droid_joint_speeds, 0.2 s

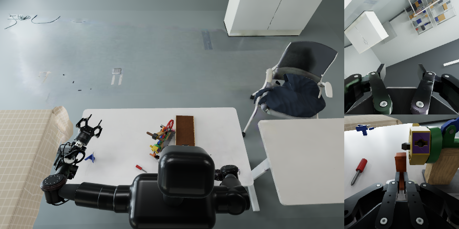R joints 35 -2 -3 60 -131 -26 -5, 320 92 36, 44 85 -28, 89 -46 -1, 10. L joints -20 67 -32 -67 -63 -48 8, 465 455 280, 95 -31 1, 26 83 50, 61. Camera -134 13 1267, 54 -1 -84, 1 -100 2

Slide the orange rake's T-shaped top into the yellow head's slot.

[0.00, -0.01, 0.00, 0.02, 0.00, 0.00, -0.01, 1.00, 0.00, 0.00, 0.00, 0.00, 0.00, 0.00, 0.00, 0.31]
